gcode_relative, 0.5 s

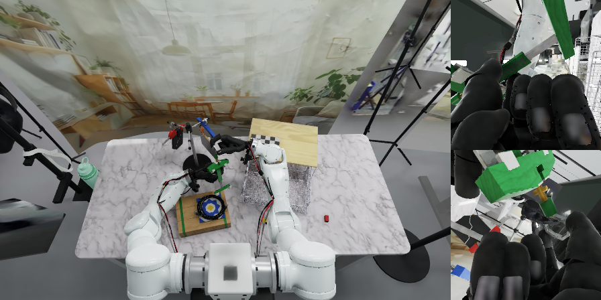R 495 53 380, -54 78 31, -79 -60 14, 31, tips -1 -122 194, 17 -153 191, 11 -119 114, 15 -111 103, 21 -115 96. L 435 43 278, -56 -57 60, 57 -79 -21, 18, tips -24 142 198, -17 157 198, -11 118 119, -7 115 105, 2 117 92. Camera -119 -7 1290, 56 2 -83, -1 -100 -3

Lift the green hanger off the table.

T1 G91 G1 X-3.0 Y-0.6 Z-5.2 A0.0 B0.0 C0.0 S18.1
T2 G91 G1 X0.2 Y0.0 Z0.3 A0.0 B0.0 C0.0 S0.8
